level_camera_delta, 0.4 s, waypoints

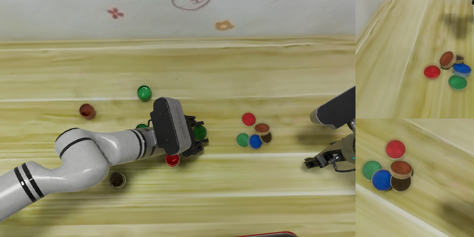R 316 791 111, -5 100 8, 86 0 52, 64. L 47 803 159, 62 74 25, 26 11 -96, 35. Camera 863, 0 97 23, 100 0 0

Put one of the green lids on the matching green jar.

R500500500500500500500 L371495500492464487489
